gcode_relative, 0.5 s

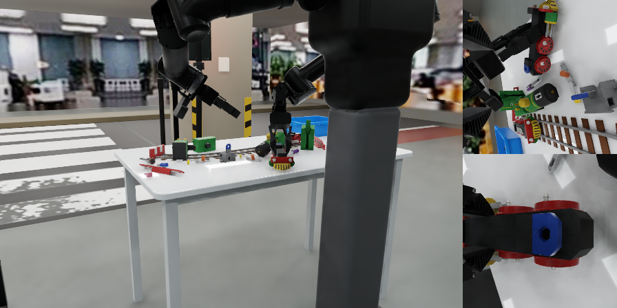R 283 76 50, -42 25 -87, -50 -87 0, 36. L 393 218 195, 1 -83 -56, 98 -9 15, 67. Camera -729 828 344, 86 -46 -23, -47 -88 0

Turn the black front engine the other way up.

T1 G91 G1 X0.2 Y-0.1 Z-0.1 A0.0 B0.0 C0.3 S51.1
T2 G91 G1 X0.0 Y0.0 Z0.0 A0.0 B0.0 C0.0 S66.6
